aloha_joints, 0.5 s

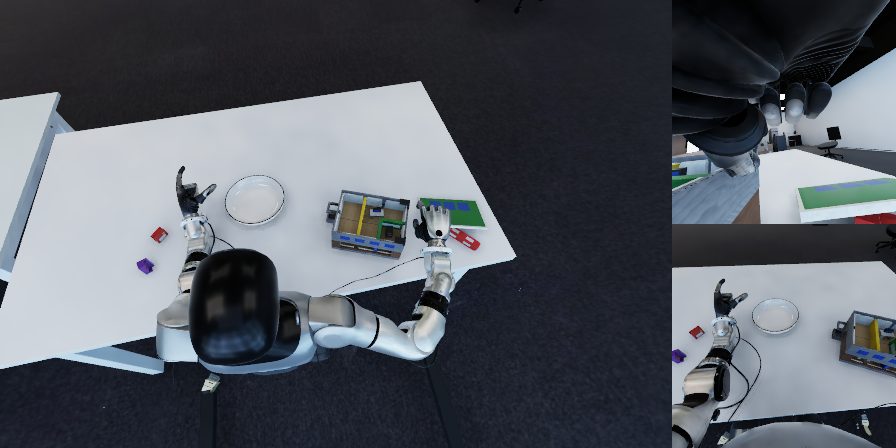R joints 26 -63 -27 17 -23 -25 -14, 273 -399 108, 69 9 -71, -71 25 -66, 27, tips -12 -77 133, -12 -117 132, 0 -81 80, 14 -82 76, 29 -85 72. L joints -39 9 14 67 -1 -34 9, 466 183 118, 73 -65 24, 65 76 9, 88, tips -18 37 135, -21 148 127, 0 80 79, 14 84 74, 31 84 74. Camera -142 -125 831, 50 -6 -87, -14 -99 0
[-0.684, 0.164, 0.244, 1.170, -0.023, -0.588, 0.156, 1.00, -0.018, 0.037, 0.135, -0.021, 0.148, 0.127, 0.000, 0.080, 0.079, 0.014, 0.084, 0.074, 0.031, 0.084, 0.074, 0.453, -1.096, -0.466, 0.300, -0.405, -0.441, -0.236, 0.29, -0.012, -0.077, 0.133, -0.012, -0.117, 0.132, 0.000, -0.081, 0.080, 0.014, -0.082, 0.076, 0.029, -0.085, 0.072]

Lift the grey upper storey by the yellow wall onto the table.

[-0.684, 0.164, 0.244, 1.170, -0.023, -0.588, 0.156, 1.00, -0.018, 0.037, 0.135, -0.021, 0.148, 0.127, 0.000, 0.080, 0.079, 0.014, 0.084, 0.074, 0.031, 0.084, 0.074, 0.224, -1.327, -0.357, 0.761, -0.556, -1.052, -0.449, 0.34, -0.012, -0.078, 0.133, -0.012, -0.116, 0.131, 0.000, -0.081, 0.080, 0.014, -0.082, 0.076, 0.029, -0.085, 0.072]
